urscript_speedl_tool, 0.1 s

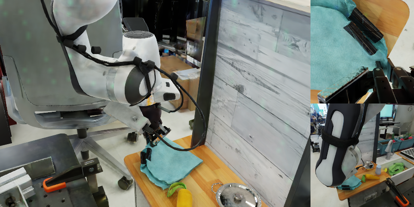R -10 570 708, 8 99 8, -74 1 68, 9. Camera 590, 0 52 85, 100 0 0

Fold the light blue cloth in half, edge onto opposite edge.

speedl(in_tool([0.000, 0.000, 0.000, 0.00, 0.00, 0.00]), a=5)
rq_move(255)
